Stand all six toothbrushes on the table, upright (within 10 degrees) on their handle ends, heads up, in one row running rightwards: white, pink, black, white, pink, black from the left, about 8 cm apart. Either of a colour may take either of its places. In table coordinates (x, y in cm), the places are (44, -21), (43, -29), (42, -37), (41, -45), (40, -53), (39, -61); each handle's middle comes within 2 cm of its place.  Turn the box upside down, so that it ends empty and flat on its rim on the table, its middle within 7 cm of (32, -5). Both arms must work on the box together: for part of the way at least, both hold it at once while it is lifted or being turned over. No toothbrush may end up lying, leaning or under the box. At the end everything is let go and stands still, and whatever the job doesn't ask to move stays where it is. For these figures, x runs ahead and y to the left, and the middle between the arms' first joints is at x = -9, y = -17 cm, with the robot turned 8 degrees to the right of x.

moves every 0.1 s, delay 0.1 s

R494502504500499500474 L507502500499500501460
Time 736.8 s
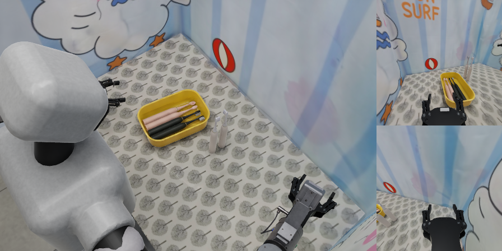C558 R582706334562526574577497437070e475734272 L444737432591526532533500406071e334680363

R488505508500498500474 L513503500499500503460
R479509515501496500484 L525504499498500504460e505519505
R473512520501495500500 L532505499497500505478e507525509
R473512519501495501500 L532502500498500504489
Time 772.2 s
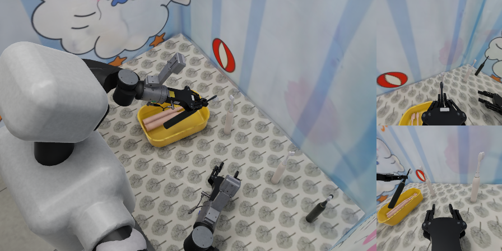C558 R530752368536525590586528457045e459723244 L515729413590543509513493401010e380697431

R480497515502495503500 L498497493502502495491
R475495520502493504500 L499492491502504491491
R470494523502492505500 L498493488501505491491
R480494516502495503500e496504508 L498498494501503495491
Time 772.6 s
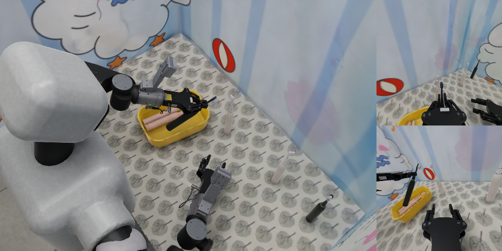C558 R520750376527525593588533466045e459724246 L515726409595532505508494400010e377696431

R483489515503494503500e498505509 L498497494502503494491
R480484519503492505500 L498493493503503491491
R478479523504490506500 L498494490502504491491
R486485515503494504500 L498498494501503495491
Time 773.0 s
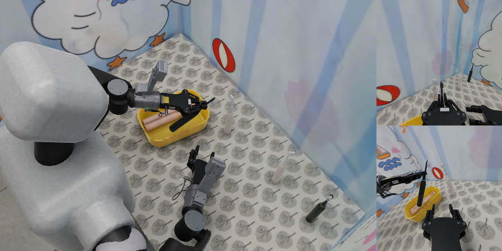C558 R511745383514523596589541477045e460726249 L514723406598520501502497400010e375696430

R489487513502495503500 L498498496501502496491
R486487514502493504500 L499495495501503494491
R487484514503493503500 L499497494501503494491
R490487511502495502500 L499498496501502496491e497505495
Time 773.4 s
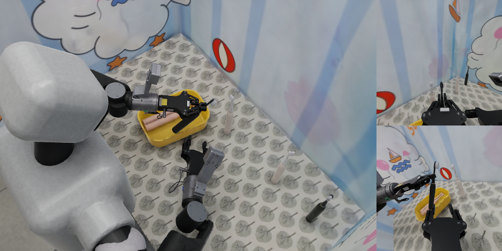C558 R506741388505521598588545486045e463728252 L514721404599512497498498400010e374696429

R492490510502496502500 L500498496500502497491
R494492508502497502500 L500497498500501497491
R495495506501498502500 L500498499501500497491
R495496505500498502500 L500498498
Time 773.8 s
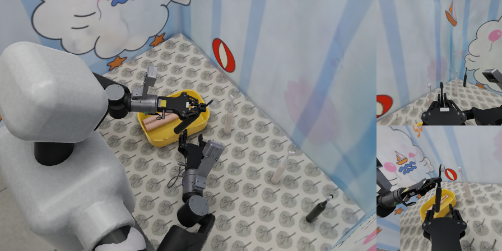C558 R504737390500519598588548491045e465729255 L513720402600508495495499400010e373697428

R495496505500498502500 L500499498500501498491
R496494505501498501500 L500499498
R495494504501498501500 L500500498500501498491
R496495504501498501500 L500499498
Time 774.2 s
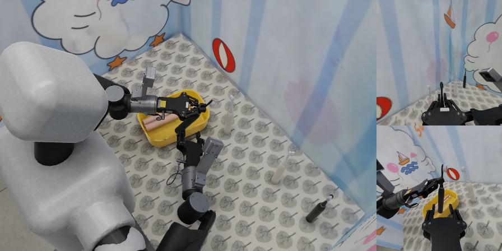C558 R502736392497519598587549493045e466730256 L513719401600505494494500400010e373698428

R497497503 L500500499
R499499502
hold
hold
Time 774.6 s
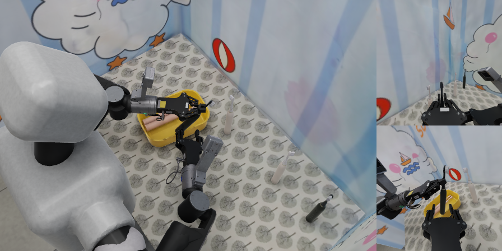C558 R501735393496518598587549495045e466730258 L513719401600505494494500400010e373698428

hold
R500502507
R501503514
R502503522
R502503527500500499500
R502501525
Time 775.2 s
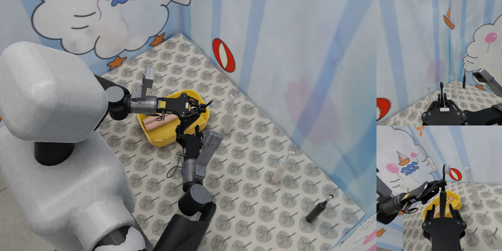C558 R502737400496518598587549495045e468732263 L513719401600505494494500400010e373698428

R502501521
R502500511500500499460
R501500504500500499460
R500500500500500499468
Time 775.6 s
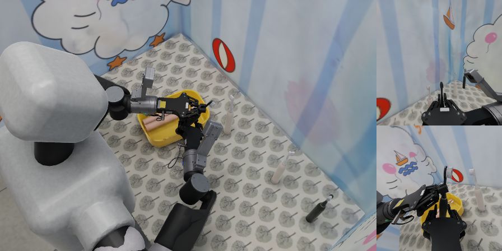C558 R503737406496518598587549494023e469734268 L513719401600505494494499400010e373698428

R499500500500500500478
R499500500500500500478
R499500500500500500478
L500500500500500500515
L500500500500500500515
L500500500500500500512
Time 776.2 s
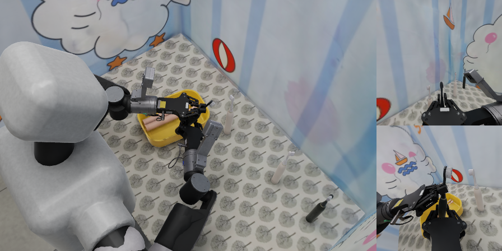C558 R502737406496518598587549494023e470734268 L513719401600505494494499400021e373698428

hold
hold
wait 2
L492500501
L483499501
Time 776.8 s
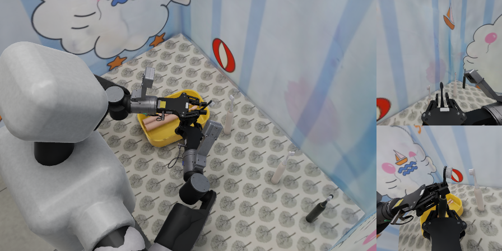C558 R502737406496518598587548494023e469734268 L512719401600504494494499400023e372696428

R505500496499502499490 L483510513500497506493
R510502493499503497490 L487520523498495512493
R520504486498507494490 L497523528498493515495
R528506480497510492490 L505523528498493515500
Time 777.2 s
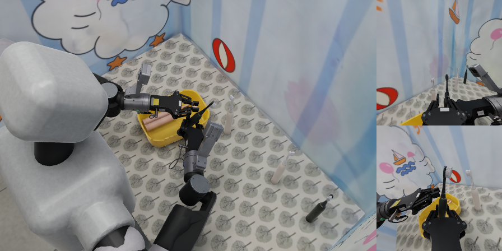C558 R507737403502520598589544489023e469733266 L507726408598519500501496400017e370691429

R522505483497508495490 L507512520499495509500
R522506483497508495490 L506512519499495509500
R527506480497510492490 L505517520497494512500
R524507481497508493490 L504513518498495510500
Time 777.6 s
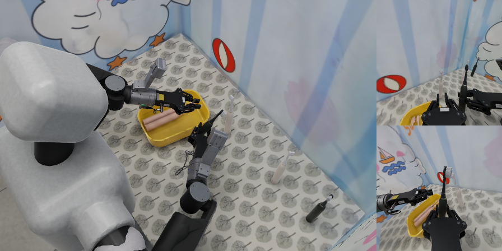C558 R517739395518523596590534475023e467732262 L509734416593536506509493401017e372692430

R523507482497508494490 L501512516499495510500
R528506479497510492490 L499515517498494512500
R524505482497509493490 L499511514498495510500
R524506481497509494490e490498496 L496510512498495510500
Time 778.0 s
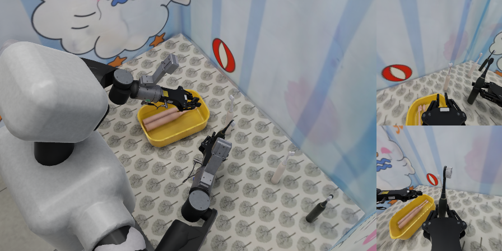C558 R527742388532524592589524462023e464731258 L509740422585551512518493402017e375694431

R528506479497510493490e490498497 L493513512498494513500e507509498
R525506482497509494490 L494510510498495510500e507510498
R524507483497509494490 L492509508498495509500
R528507481497510492490 L486514508498494513500
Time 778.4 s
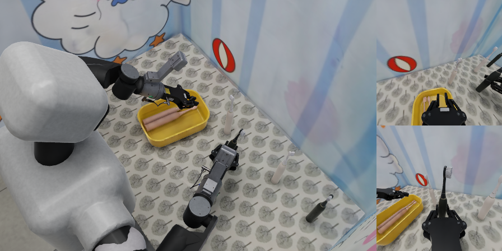C558 R537743381546523585585514450023e462730257 L505746426574565516527493404017e378697431

R525508483497509494490 L490510506498495511500
R527510491497508495490 L492508506498495509500
R532512498498508494490 L489510507498495511500
R534511500498507494490 L489510507498495511500
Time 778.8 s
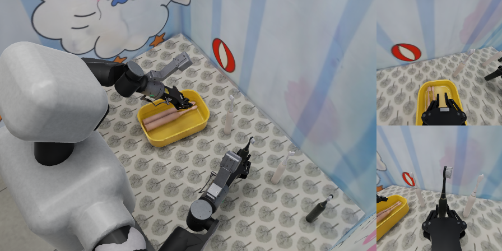C558 R549747376559522578579504439023e463731259 L499751428560578519535495406017e381699431

R528510507499504497490 L491508507498495509500
R522507512500502499490 L492507506498496507500
R517505513500502499490 L494506505499497506500
R513504511 L495505504500498505500
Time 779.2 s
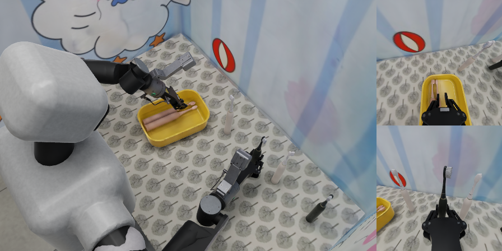C558 R558750380563521575576501436023e467733265 L496755430550584520541498409017e385701431

R510504509 L496504502499498504500
R509503506 L496503502499498504500
R506503506 L497502502500499503500
R505502506 L498502502500499502500
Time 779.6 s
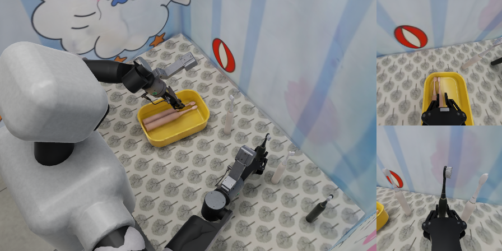C558 R561752382563521575576500435023e470734269 L494756431545587521543499410017e386702431

R505502506 L497503501499499503500
R505502505 L498503501499499503500
R505502505 L498503502
R503502504 L498502501500499502500
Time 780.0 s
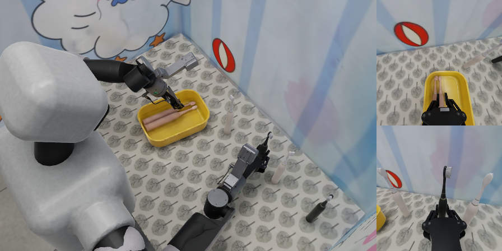C558 R563753384563521575576501435023e471734271 L493757431542588520544499410017e388702431

R502501502 L498502501
Le501495504
Le500494504
L499499503
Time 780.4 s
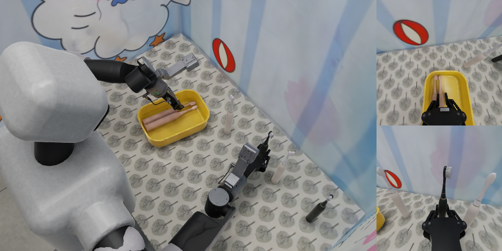C558 R563753385563521575576501435023e472734272 L493758431541589520545500411017e388702431

L499500502
hold
hold
hold
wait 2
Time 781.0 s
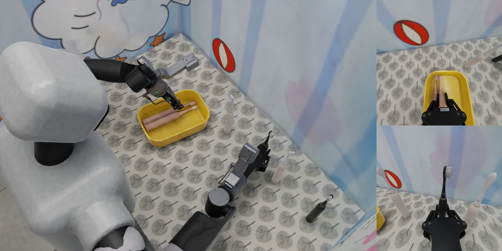C558 R563753385563521575576501435023e472735272 L493758431540589521545500411017e389702431

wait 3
L503505501
R500501500 L506510502
R500502500 L512520504
R500502500 L516528505500501500500
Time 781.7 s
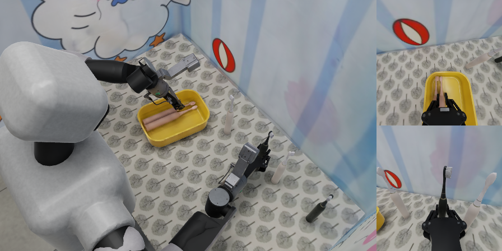C558 R563754385563521575576500435023e472735272 L495762433541589521545501411017e390703431

R500503500 L512527503
R499503501 L507522501
R499503501 L504516500
R499503501 L501514498
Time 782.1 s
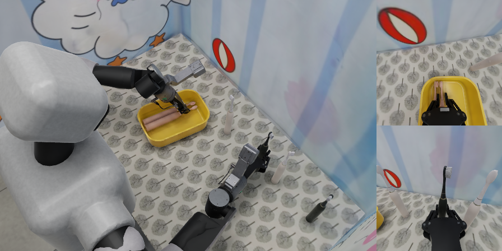C558 R563755385563521575576500435023e472734272 L499771435541589521545501411017e393706429

R500502500 L500511498
R499502500e505499497 L500510498
R499501501500500500524e505499497 L501506498499500500483
R500501501499500499524 L500503497499500500483
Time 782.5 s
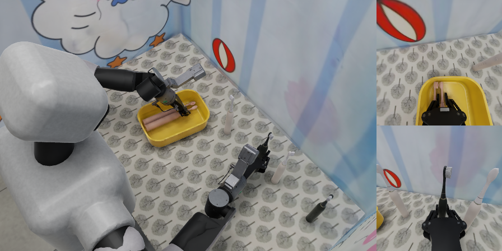C558 R563755385563520575576500435026e473734271 L499774435540589521545500411011e394707429

R500501500499500500519 L500501498500500500490
L500500498500500500491
L500500498500501500491
L500501498
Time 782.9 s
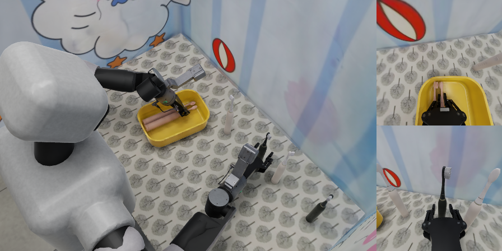C558 R563755385563521574576500435045e473734271 L499774435541589521545500411010e394707429

hold
R496499496 L500492499
R492498492 L500483499
R487498485 L502470500
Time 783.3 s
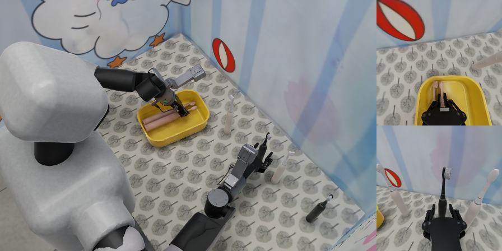C558 R562754384563521575576500436045e472734269 L499772434540589520544500410010e394706429

R485497481 L502463501
R483497479 L503460501
R489499486 L502474502
R483500492501498502500 L504475497501502494491
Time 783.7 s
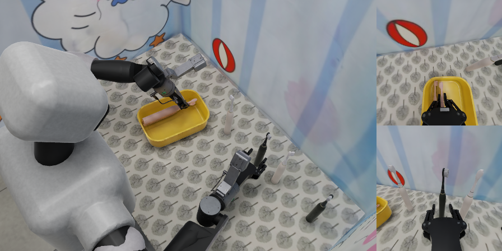C558 R556753377563521575576500436045e467732262 L499759434541589520544500410010e393703431

R474497493502497503500 L504469492502503492491
R471498493501497503500 L504467491502504491491
R467500500501495504500 L506476488502505489491
R464500507502493505500 L506483487503505487491
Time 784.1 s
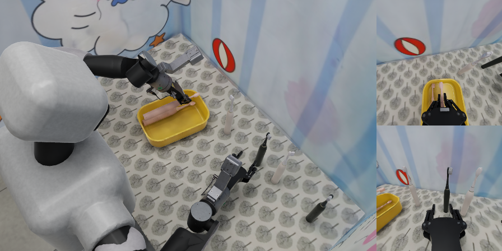C558 R545752376558522578580505440045e462730257 L502747431554582520539497408010e389700432

R469501507501494505500 L503489486502505490491
R470501507501494505500 L503489486502505490491
R466500509502493506500e487497497 L505486485503506488491
R469500508502494505500e487497498 L503490486502505490491
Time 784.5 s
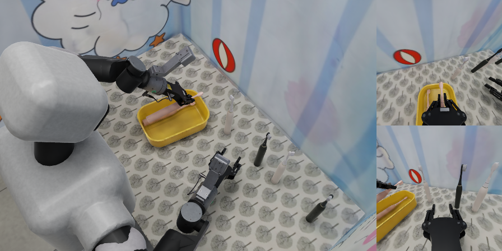C558 R532752380548524584585512448045e459729255 L504741425569570518531495405010e382698432

R470496509503493506500 L503490485502506489491
R467493511503491507500 L505487482503507486491
R477494507502493505500 L502492486502505491491
R481491507502492506500 L502492484501505490491
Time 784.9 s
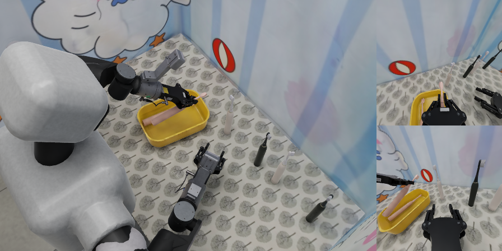C558 R520749384537524590588521458045e457728254 L506737420581557514522493403010e376695431

R480487509503489509500 L507484482503507485491
R481481510504489509500 L506485478503508484491
R483481510504489508500 L506485478503508484491
R482481510504489508500 L505486478503508484491
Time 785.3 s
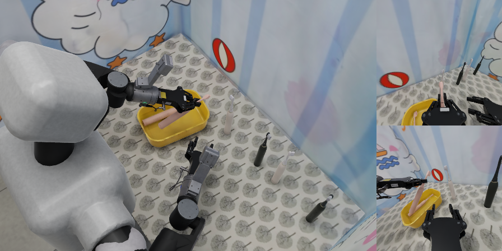C558 R511744388518523596590536474045e460728254 L510728412593535507509495401010e373694430

R483482510504489508500 L506486480503508484491
R483483510504489507500 L506486480502507484491
R485484509503490507500 L507485480502507484491
R491490506502494505500 L505491486501505490491
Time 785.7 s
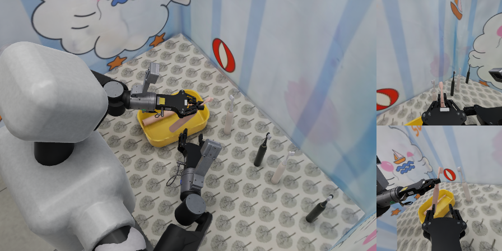C558 R503737392499519598587548491045e464729256 L513721403599511497497499400010e372696428

R497494503501497502500 L503496493500502495491
R498498502 L502496495500502496491
R500498502 L501497496500502497491
Le499505496
